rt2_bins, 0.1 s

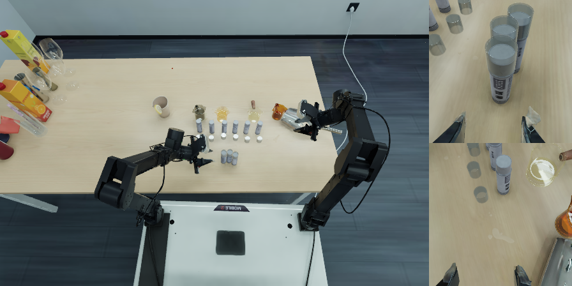R 355 -270 148, 16 65 -74, 97 -25 -2, 44. L 246 87 68, 15 -84 -52, -98 -19 1, 44. Camera -159 45 957, 47 3 -88, 3 -100 -1

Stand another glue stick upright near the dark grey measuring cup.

0 128 128 128 128 128 128 127 128 128 126 128 128 128 125
